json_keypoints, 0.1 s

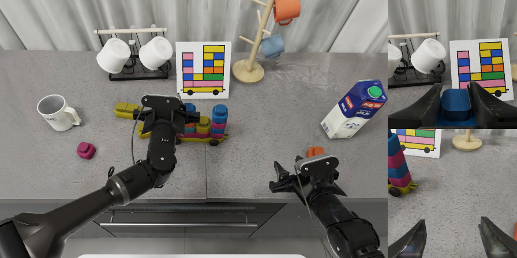R 263 -244 135, 88 16 -45, 20 -98 3, 59. L 415 59 206, 98 -3 -18, -4 -100 -1, 25. Camera -3 5 697, 55 -1 -84, 0 -100 1
{"right": {"points": [157.5, -263.5, 188.8, 255.2, -204.9, 134.1, 270.8, -282.7, 136.2]}, "left": {"points": [296.8, 62.7, 227.3, 413.9, 36.2, 205.5, 415.5, 80.9, 205.7]}}

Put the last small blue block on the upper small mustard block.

{"right": {"points": [157.5, -263.6, 188.6, 255.0, -204.4, 133.9, 270.9, -283.3, 136.0]}, "left": {"points": [302.4, 64.2, 231.6, 420.1, 50.0, 210.7, 420.8, 70.0, 210.6]}}
